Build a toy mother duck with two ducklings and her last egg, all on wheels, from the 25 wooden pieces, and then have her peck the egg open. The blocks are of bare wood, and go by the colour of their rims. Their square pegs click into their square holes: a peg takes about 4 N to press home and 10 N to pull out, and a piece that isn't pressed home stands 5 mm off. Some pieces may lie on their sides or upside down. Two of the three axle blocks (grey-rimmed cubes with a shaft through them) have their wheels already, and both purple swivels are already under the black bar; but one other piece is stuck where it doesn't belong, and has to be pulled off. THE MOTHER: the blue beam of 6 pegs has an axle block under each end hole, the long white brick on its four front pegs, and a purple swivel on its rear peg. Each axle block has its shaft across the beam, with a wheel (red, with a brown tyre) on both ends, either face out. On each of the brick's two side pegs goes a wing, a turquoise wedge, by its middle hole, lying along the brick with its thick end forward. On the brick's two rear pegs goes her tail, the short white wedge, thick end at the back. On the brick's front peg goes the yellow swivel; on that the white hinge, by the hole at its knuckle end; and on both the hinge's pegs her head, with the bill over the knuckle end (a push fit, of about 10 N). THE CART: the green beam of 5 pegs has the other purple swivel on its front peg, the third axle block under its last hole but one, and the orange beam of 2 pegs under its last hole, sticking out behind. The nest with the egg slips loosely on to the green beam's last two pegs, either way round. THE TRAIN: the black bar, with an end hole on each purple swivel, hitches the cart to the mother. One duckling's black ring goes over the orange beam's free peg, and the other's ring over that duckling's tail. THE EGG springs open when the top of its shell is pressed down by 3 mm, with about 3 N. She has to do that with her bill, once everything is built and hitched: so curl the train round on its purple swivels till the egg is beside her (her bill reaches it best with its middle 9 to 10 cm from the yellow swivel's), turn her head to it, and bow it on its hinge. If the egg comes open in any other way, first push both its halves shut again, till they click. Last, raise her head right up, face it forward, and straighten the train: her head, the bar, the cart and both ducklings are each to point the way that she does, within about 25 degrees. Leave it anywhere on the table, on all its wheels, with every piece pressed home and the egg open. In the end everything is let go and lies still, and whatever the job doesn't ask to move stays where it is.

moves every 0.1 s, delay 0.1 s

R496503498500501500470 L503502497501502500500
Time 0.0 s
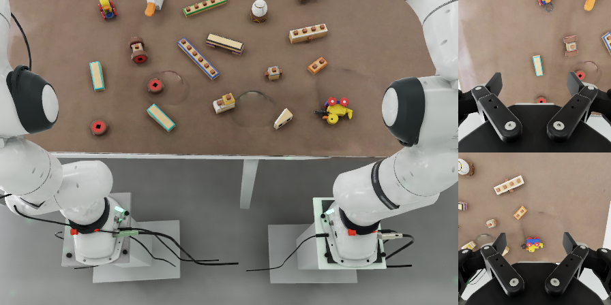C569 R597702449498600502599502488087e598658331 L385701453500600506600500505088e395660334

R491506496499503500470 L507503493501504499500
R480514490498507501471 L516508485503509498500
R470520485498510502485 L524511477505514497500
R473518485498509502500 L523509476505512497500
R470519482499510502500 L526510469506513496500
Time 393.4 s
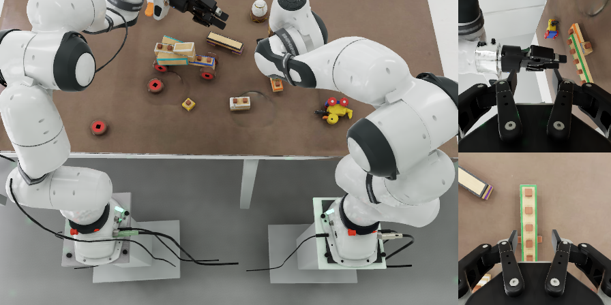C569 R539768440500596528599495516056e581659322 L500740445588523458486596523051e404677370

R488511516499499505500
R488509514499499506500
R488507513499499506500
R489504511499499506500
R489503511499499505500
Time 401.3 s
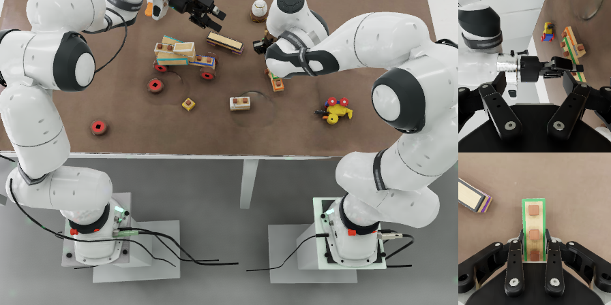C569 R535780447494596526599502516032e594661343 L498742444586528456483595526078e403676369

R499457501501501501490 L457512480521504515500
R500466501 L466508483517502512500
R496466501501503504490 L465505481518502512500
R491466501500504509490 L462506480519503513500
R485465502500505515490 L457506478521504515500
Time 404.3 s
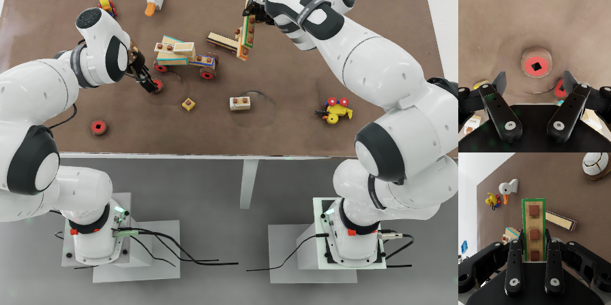C569 R515738451438567540574568499032e583658319 L439779419525597509455503589078e400659312

R499503502 L498506501503501501500
R499503502 L498504502
R499502502 L499502502
L499501503
L500500503
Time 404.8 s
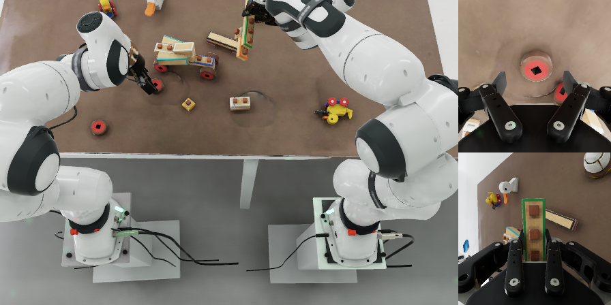C569 R515739451437567539573569499032e584658320 L439780419524597510455502589078e400659312

L500500503
L500500503
L500500502
hold
hold
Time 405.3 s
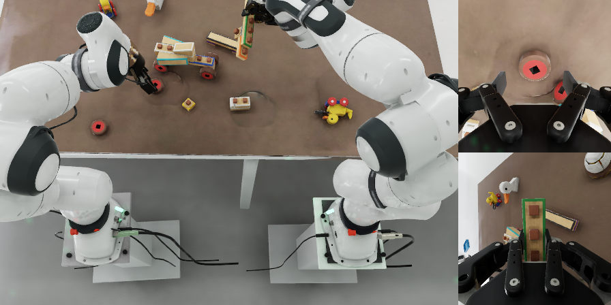C569 R514739451437567539573569499032e584658321 L438780420523597511456500590078e400659312

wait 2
L501503501
L502506501
L504512502500501499500
L506517502
L507517503
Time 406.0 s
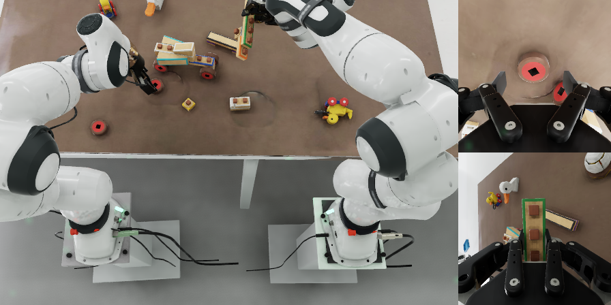C569 R514739451437567539573569499032e584658321 L438781420523597512457499590078e400659312

L509517503
L510515503
L511513502
L511512502
L511510502
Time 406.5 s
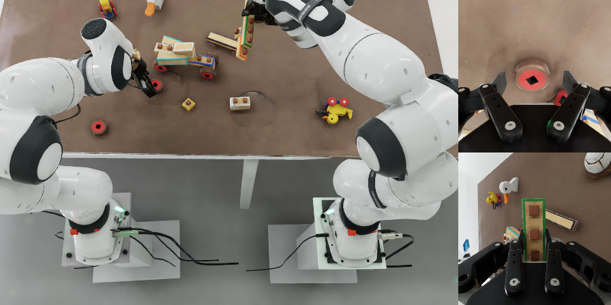C569 R514739451437567539573569499032e584658321 L438786420522597512457499590078e401659317

L510510502
L510510502
L509508502
L509506501
L509503501
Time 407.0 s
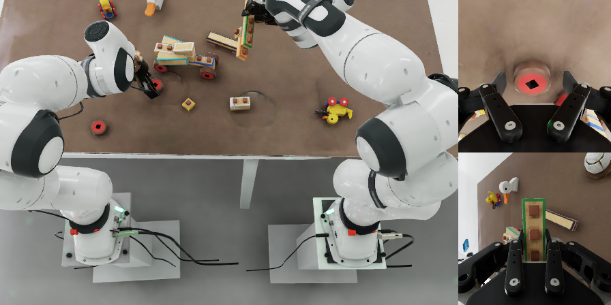C569 R515739451437567539573568499032e584658321 L439789421522597512457499590078e401659320

L509502501
L508501501
L508501501
L507501501
L505501502
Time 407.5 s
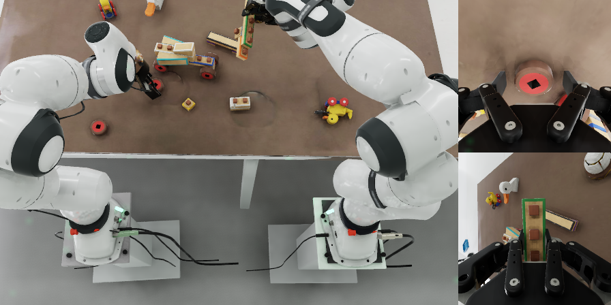C569 R515739451437567539573568499032e584658321 L440790421523597512457499590078e401659321

L503500502500500499460
L501500503500500500460
L500499502500501500460
L500499501500500500460
L499499501500500500460
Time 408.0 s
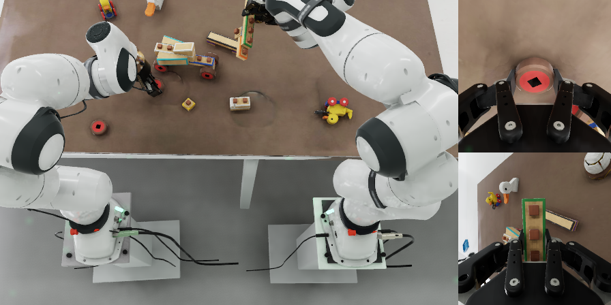C569 R515739451437567539573568499032e584658321 L441790421524596512457500590052e401659322

L499500500500500500460
L499500500500500500460
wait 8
R500500500500501501490 L500496499
R501500499501502503490 L500492499
R503500499502505507490 L500482499
R504500498503507512490 L500471499
R504500497504507514490 L499458497
